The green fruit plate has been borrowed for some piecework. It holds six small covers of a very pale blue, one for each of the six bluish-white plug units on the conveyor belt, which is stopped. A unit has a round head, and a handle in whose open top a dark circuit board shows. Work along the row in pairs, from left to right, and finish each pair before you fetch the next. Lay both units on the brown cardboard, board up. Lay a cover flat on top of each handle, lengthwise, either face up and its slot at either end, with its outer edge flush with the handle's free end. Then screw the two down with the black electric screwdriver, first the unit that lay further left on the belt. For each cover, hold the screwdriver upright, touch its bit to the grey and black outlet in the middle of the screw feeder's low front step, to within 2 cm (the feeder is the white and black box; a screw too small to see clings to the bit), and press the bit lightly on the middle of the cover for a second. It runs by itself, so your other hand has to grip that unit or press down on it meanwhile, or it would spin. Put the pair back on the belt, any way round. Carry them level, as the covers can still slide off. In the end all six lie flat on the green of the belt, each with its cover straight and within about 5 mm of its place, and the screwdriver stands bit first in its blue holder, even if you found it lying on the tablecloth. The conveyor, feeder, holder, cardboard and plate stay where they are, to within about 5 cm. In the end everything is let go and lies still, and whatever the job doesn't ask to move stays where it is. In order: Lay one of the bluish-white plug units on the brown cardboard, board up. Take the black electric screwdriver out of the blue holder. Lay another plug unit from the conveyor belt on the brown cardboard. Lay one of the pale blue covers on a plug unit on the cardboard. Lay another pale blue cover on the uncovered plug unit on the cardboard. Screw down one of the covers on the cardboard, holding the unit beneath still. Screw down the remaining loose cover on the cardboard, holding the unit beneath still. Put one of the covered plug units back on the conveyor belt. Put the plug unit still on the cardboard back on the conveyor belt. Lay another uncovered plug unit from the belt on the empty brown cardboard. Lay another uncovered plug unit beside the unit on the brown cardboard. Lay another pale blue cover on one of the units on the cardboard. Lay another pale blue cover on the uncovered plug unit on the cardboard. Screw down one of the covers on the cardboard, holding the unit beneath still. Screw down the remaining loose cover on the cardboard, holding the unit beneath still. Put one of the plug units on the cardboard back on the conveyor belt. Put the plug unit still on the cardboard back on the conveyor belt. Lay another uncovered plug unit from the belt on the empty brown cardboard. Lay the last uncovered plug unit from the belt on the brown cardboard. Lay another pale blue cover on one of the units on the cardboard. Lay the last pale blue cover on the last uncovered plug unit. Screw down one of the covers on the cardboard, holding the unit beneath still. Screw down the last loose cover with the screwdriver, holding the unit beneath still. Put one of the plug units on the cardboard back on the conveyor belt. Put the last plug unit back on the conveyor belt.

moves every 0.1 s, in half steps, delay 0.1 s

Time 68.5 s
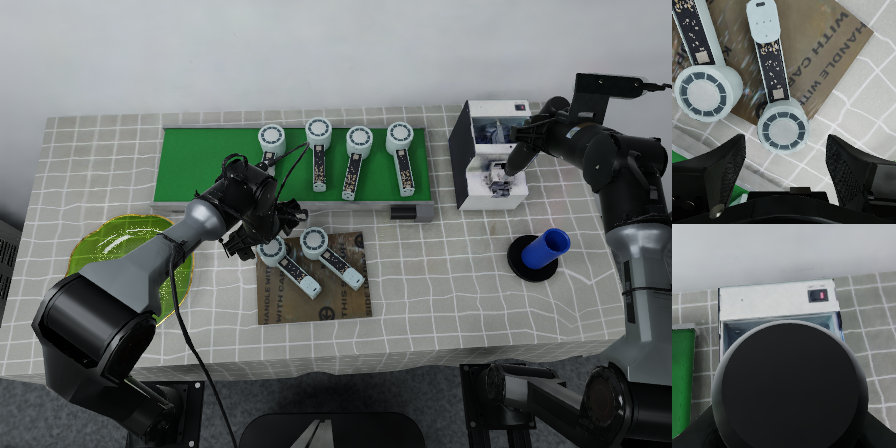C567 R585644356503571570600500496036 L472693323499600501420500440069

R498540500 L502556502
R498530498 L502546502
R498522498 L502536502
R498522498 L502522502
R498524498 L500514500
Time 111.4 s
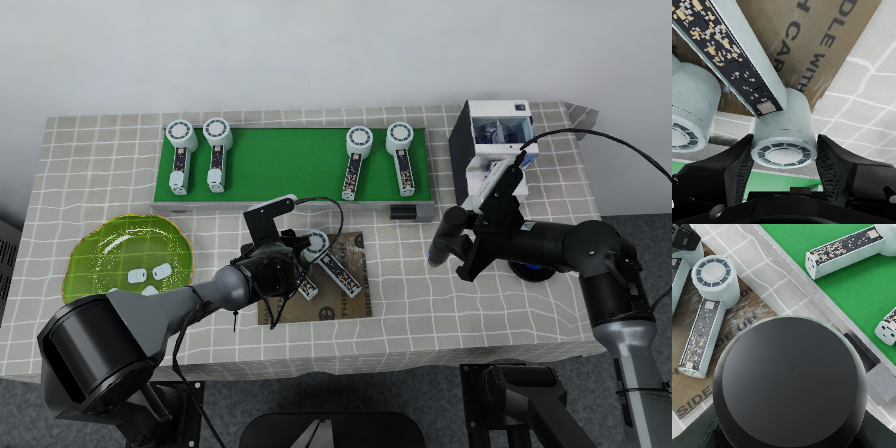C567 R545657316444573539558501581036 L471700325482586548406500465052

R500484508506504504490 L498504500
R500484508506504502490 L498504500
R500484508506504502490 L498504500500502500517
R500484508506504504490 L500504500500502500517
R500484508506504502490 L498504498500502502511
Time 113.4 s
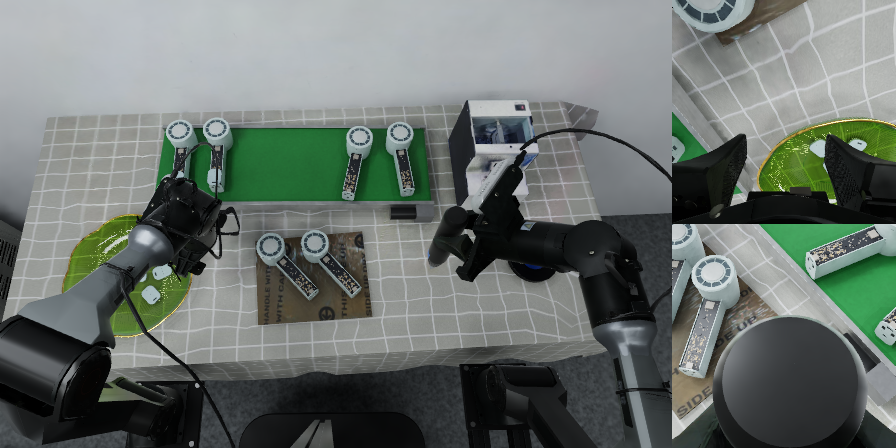C567 R545657316444573539558501581036 L439692320480598508472502404061

R500484508506504502490 L421516472495424478488
R500484508506504504490 L423516474497424478500
R500484508506504502490 L427518479501428478500
R500484508506504502490 L431520481503428478500
R500484508506504504490 L451536486503448484500
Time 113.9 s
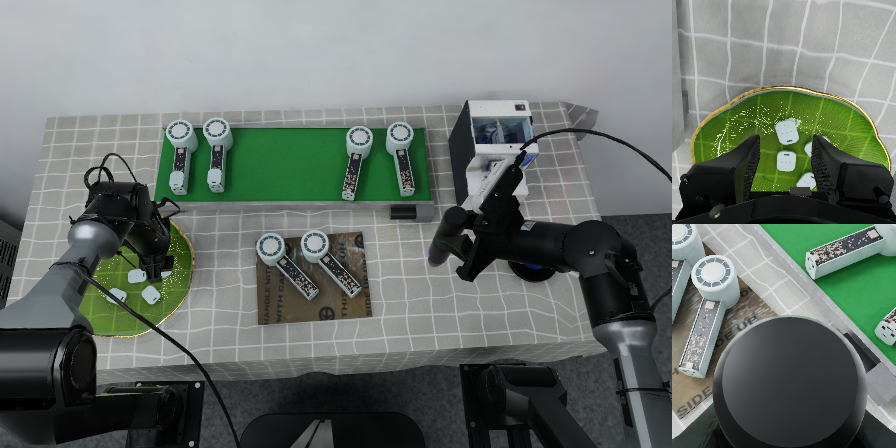C567 R545657316444573539558501581036 L422694316494600499525500403044

R500484508506504502490 L468552490502464490500
R500484508506504502490 L486546493500482494500
R500484508506504504490 L494530494500490496500
R500484508506504502490 L498514494
R500484508506504502490 L498510494
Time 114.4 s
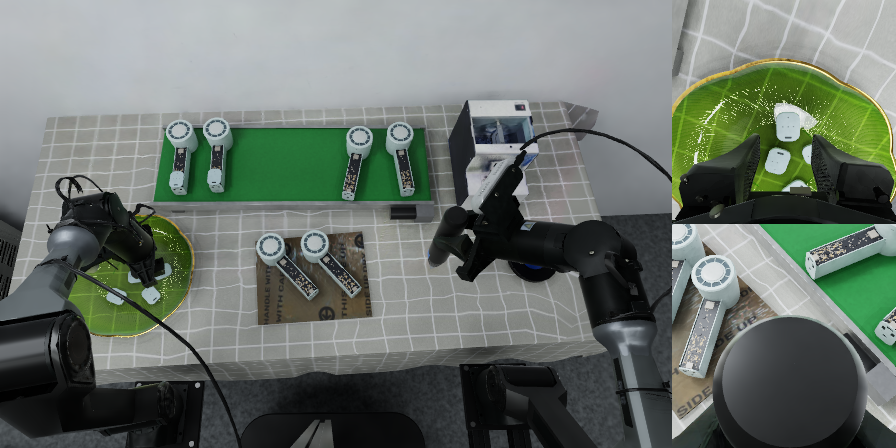C567 R545657316444573539558501581036 L417700315500600501543501410044

R500484508506504504490 L498510492
R500484508506504502490 L498510492
R500484508506504502490 L500510492
R500484508506504504490 L500510492
R500484508506504502490 L500510492
R500484508506504502490 L500510492
R500484508506504504490 L500510492
R500484508506504502490 L500508492
R500484508506504502490 L500504496
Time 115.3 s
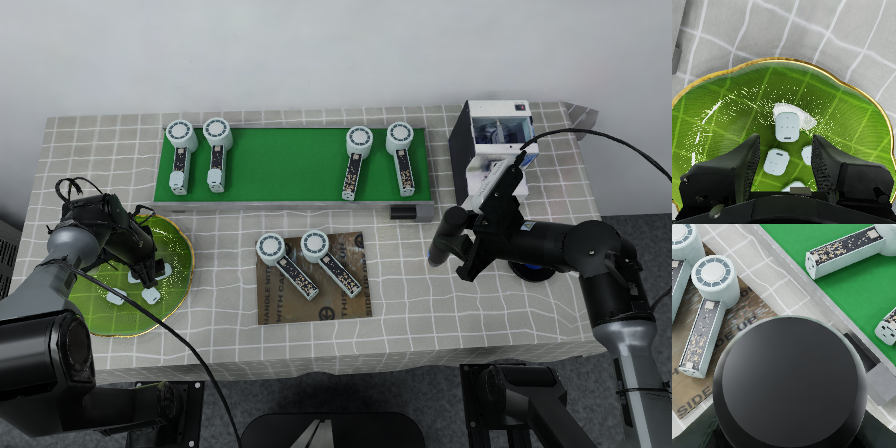C567 R545657316444573539558501581036 L417701314500600501544501410044

R500484508506504504490
R500484508506504502490
R500484508506504502490
R500484508506504504490
R500484508506504502490
R500484508506504502490
R500484508506504504490
R500484508506504502490
R500484508506504502490
R500484508506504504490
R500484508506504502490
R500484508506504502490
R500484508506504504490 L498518498
R500484508506504502490 L498534496
R500484508506504502490 L500546496
R500484508506504504490 L500546498
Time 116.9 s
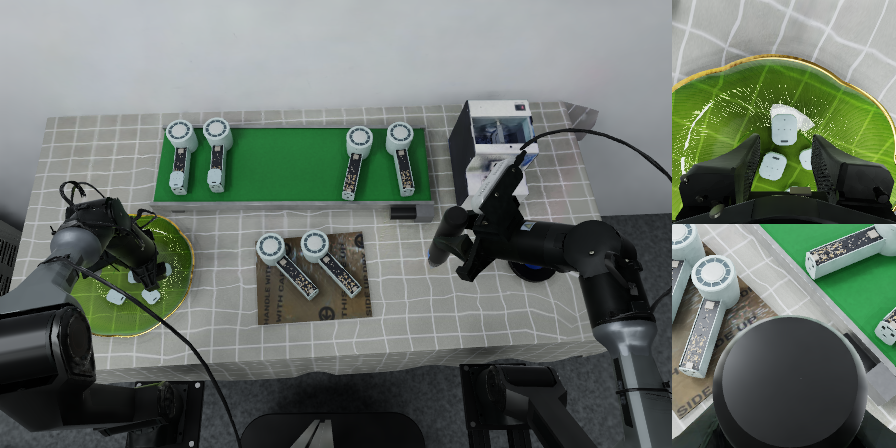C567 R545657316444573539558501581036 L416704313501600500545499411044

R500484508506504502490 L500538502
R500484508506504502490 L500530504
R500484508506504504490 L500526502
R500484508506504502490 L502524502
R500484508506504502490 L502516500
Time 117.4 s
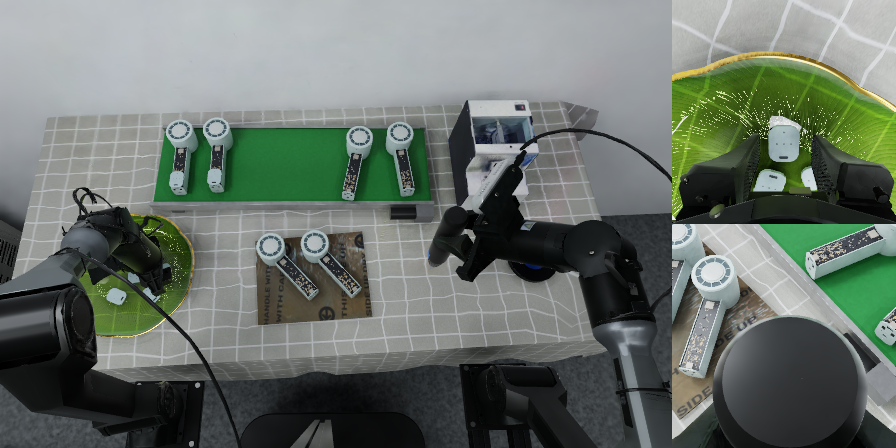C567 R545657316444573539558501581036 L416711313501600500546500411044

R500484508506504504490 L502510500
R500484508506504502490 L502508500500502502473
R500484508506504502490 L502504500500504502473
R500484508506504504490 L502504496498502500487
R500484508506504502490 L502502496498502500491
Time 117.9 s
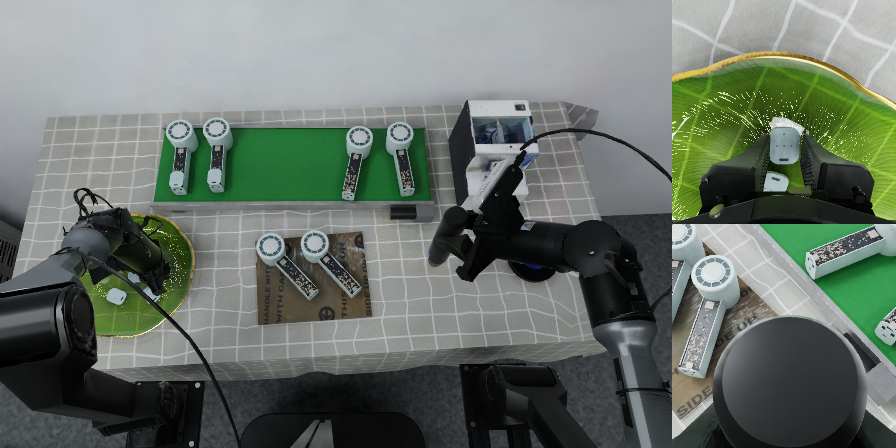C567 R545657316444573539558501581036 L416712314500600501546501411026

R500484508506504502490 L502500496498502500491
R500484508506504504490 L500496496498502500491
R500484508506504502490 L500474496
R500484508506504502490 L500450498
R500484508506504504490 L516416497498510502490
R500484508506504502490 L528390499500516502490
R500484508506504502490 L574412494500540502490
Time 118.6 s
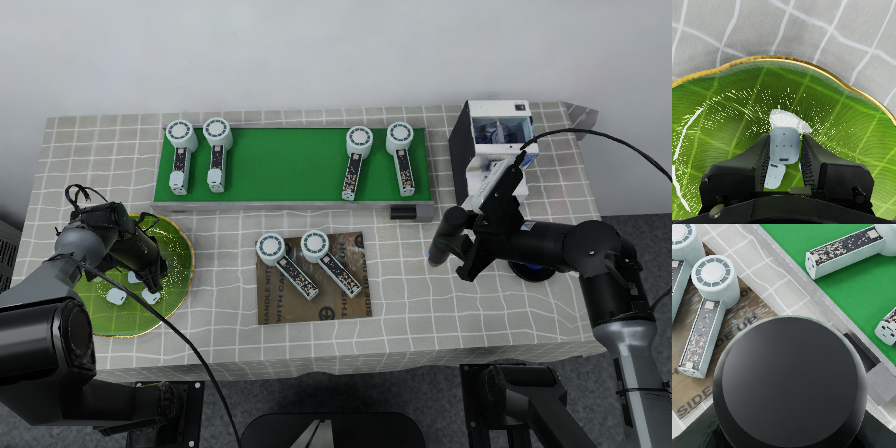C567 R545657316444573539558501581036 L417704314501600500544500410026

R500484508506504504490 L615444487500560502490
R500484508506504502490 L639470485500572502490
R500484508506504502490 L645476485500576502490
R500484508506504504490 L645476485500576502490
R500484508506504502490 L645474489502576502490
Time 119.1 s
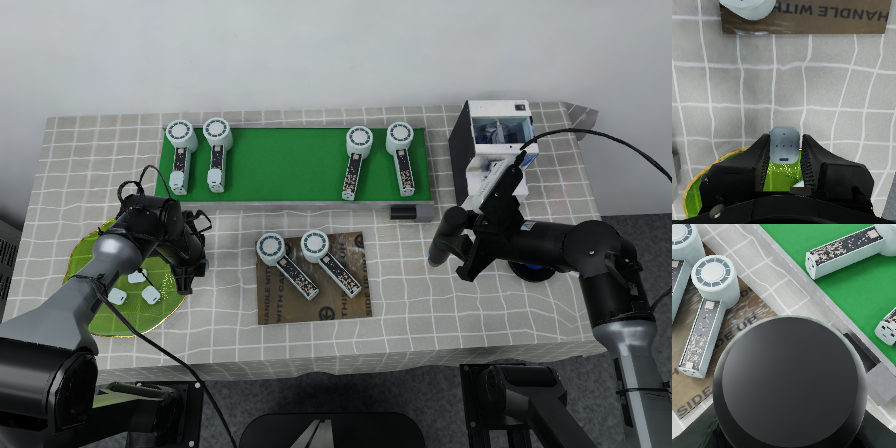C567 R545657316444573539558501581036 L442695312501600500504500400026

R500484508506504502490 L645478489502572502490
R500484508506504504490 L645484487502568502490
R500484508506504502490 L645488487502564502490
R500484508506504502490 L645490487502560502490
R500484508506504504490 L645494487502554502490
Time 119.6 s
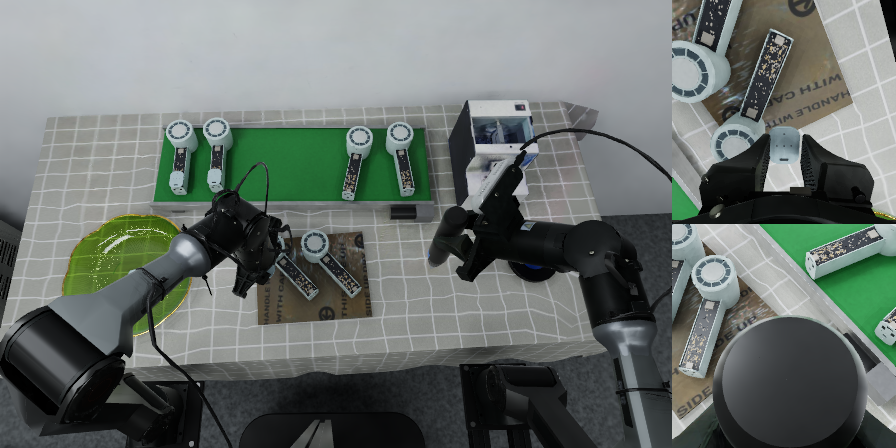C567 R545657316444573539558501581036 L474693310502600500457501410026

R500484508506504502490 L645498485502550502490
R500484508506504502490 L637508486502546502490
R500484508506504504490 L629514486502542502490
R500484508506504502490 L599522491502530502490
R500484508506504502490 L570524493502522502490
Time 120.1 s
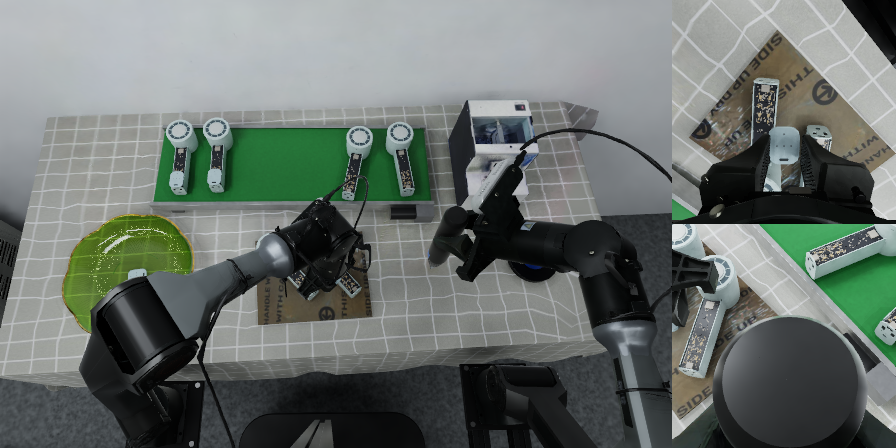C567 R545657316444573539558501581036 L503696307502600500431501427026

R500484508506504504490 L536514496502514502490
R500484508506504502490 L516502499502508502490
R500484508506504502490 L508492502502506500490
R500484508506504504490 L506490504
R500484508506504502490 L504490502
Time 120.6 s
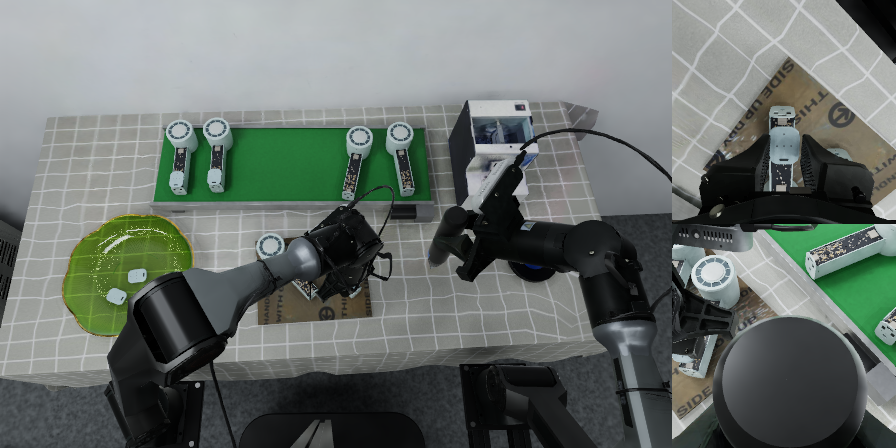C567 R545657316444573539558501581036 L510699306501600499427500431026

R500484508506504502490 L502492502
R500484508506504504490 L502492502
R500484508506504502490 L502492500
R500484508506504502490 L502492500
R500484508506504504490 L502492502
R500484508506504502490 L502492502
R500484508506504502490 L502492500
R500484508506504504490 L502492500
R500484508506504502490 L502492502
R500484508506504502490 L502492502
R500484508506504504490 L502492500
R500484508506504502490 L502492500
R500484508506504502490 L502492502
R500484508506504504490 L502492502
R500484508506504502490 L502492502
R500484508506504502490 L502492500
R500484508506504504490 L502492502
R500484508506504502490 L502492500
R500484508506504502490 L502494500
R500484508506504504490 L500494500
R500484508506504502490 L502502498
R500484508506504502490 L506512498
R500484508506504504490 L506516496
R500484508506504502490 L506518498
R500484508506504502490 L504512498
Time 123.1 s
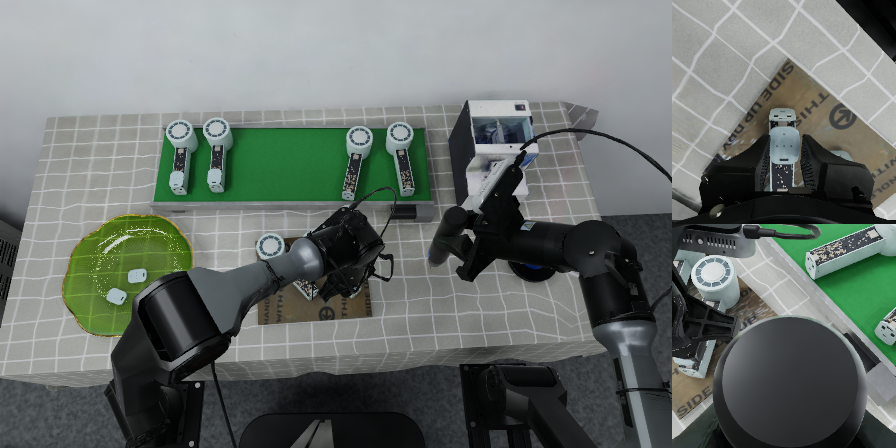C567 R545657316444573539558501581036 L510701306500600499426499432026

R500484508506504504490 L502508498
R500484508506504502490 L502504498
R500484508506504502490
R500484508506504504490
R500484508506504502490
R500484508506504502490
R500484508506504504490
